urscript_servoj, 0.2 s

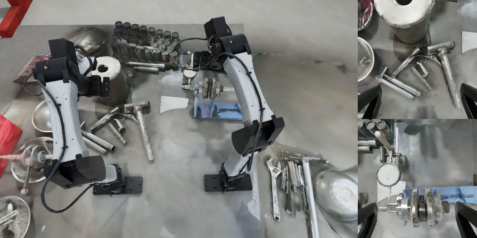R joints 15 96 113 -77 9 20, 375 -153 305, 52 -1 -85, -10 -99 -5, 97. L joints 13 78 98 -85 6 12, 275 275 300, 44 0 -90, 0 -100 0, 98. Camera -169 -5 888, 48 -3 -88, -3 -100 1
servoj([0.2704, 1.6669, 1.9761, -1.3470, 0.1510, 0.3440]) # right
rq_move(3) # right
servoj([0.2229, 1.3626, 1.7170, -1.4775, 0.1002, 0.2049]) # left
rq_move(0) # left

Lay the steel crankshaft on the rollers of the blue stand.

servoj([0.3139, 1.6329, 2.0417, -1.5943, 0.1651, 0.3751]) # right
rq_move(1) # right
